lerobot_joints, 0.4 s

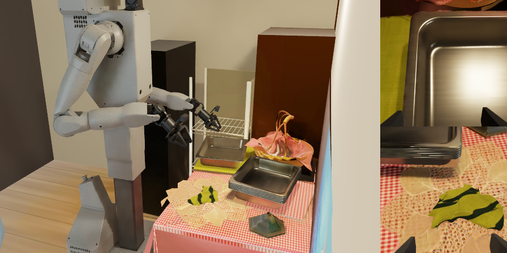R joints 28 -10 19 126 -23 -39 -39, 405 -142 240, 78 -11 -62, -15 -99 -1, 59. L joints -27 20 4 -109 23 32 -6, 449 345 145, 77 2 -64, 3 -100 0, 59. Torso joints -100. Base. Camera 890 -1650 900, -28 90 -34, 95 30 0
{"right_j1.pos": 27.5, "right_j2.pos": -9.6, "right_j3.pos": 18.9, "right_j4.pos": 125.8, "right_j5.pos": -22.7, "right_j6.pos": -38.5, "right_j7.pos": -39.0, "right_grip.pos": 65, "left_j1.pos": -26.6, "left_j2.pos": 19.9, "left_j3.pos": 3.7, "left_j4.pos": -109.2, "left_j5.pos": 23.4, "left_j6.pos": 32.1, "left_j7.pos": -5.9, "left_grip.pos": 66, "t1.pos": -100.0, "forward.pos": 0.0, "left.pos": 0.0, "turn_left.pos": 0.0}

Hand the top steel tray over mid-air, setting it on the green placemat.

{"done": true}
